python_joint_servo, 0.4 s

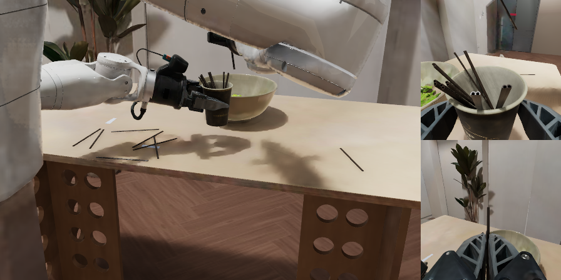R joints -90 -20 71 -110 65 -3 3, 529 -219 256, 86 49 -13, 49 -87 0, 3. L joints 67 -96 -61 -64 3 9 -35, 512 -198 104, 44 -86 -25, -89 -46 0, 63. Camera -513 -510 450, 88 29 -38, 31 -95 0
right.servo_j([-1.569, -0.346, 1.246, -1.912, 1.128, -0.050, 0.059])
right.gripper.move(0.003)
left.servo_j([1.172, -1.682, -1.070, -1.122, 0.045, 0.154, -0.607])
left.gripper.move(0.063)

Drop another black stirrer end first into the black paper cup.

right.servo_j([-1.508, -0.522, 1.132, -1.810, 0.967, -0.160, 0.113])
right.gripper.move(0.001)
left.gripper.move(0.056)
